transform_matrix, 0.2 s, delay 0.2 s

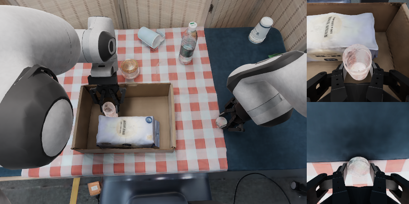R 383 -301 31, 0 35 -94, -100 5 2, 43. L 437 152 79, -65 3 -76, 1 100 3, 44. Camera 144 -9 792, 40 -1 -92, -4 -100 -1
right matrix: -0.051 -0.999 -0.002 0.383 -0.936 0.047 0.349 -0.301 -0.348 0.020 -0.937 0.031; gripper: 0.043
left matrix: -0.757 0.013 -0.653 0.437 -0.009 1.000 0.030 0.152 0.653 0.028 -0.757 0.079; gripper: 0.044

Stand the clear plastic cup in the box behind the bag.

right matrix: -0.046 -0.999 0.018 0.385 -0.938 0.049 0.343 -0.301 -0.344 -0.001 -0.939 0.027
left matrix: -0.763 0.039 -0.646 0.448 0.028 0.999 0.027 0.148 0.646 0.002 -0.763 0.065
